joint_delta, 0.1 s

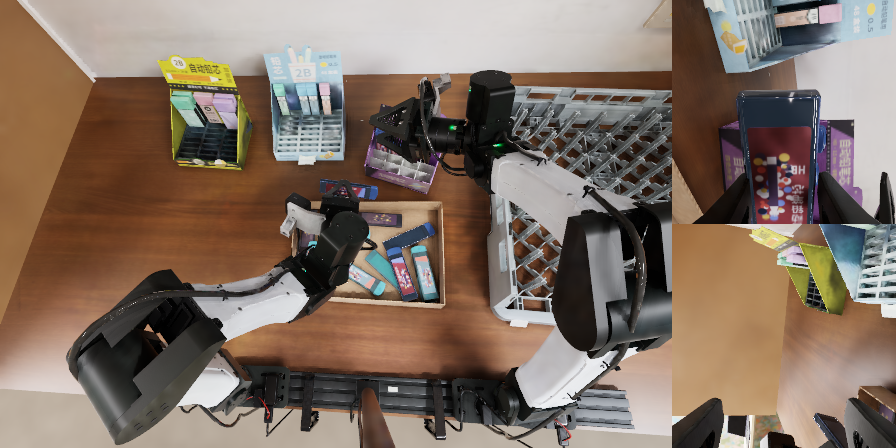R joints 12 110 71 13 -60 58, 439 -10 208, 26 94 -21, 9 -24 -97, 61. L joints -44 92 31 34 -38 -100, 354 61 125, 94 -3 -35, 34 -13 93, 30. Camera 40 10 750, 37 9 -93, 5 -100 -7

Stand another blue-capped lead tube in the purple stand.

R527541493512494486501 L495539475609395456489
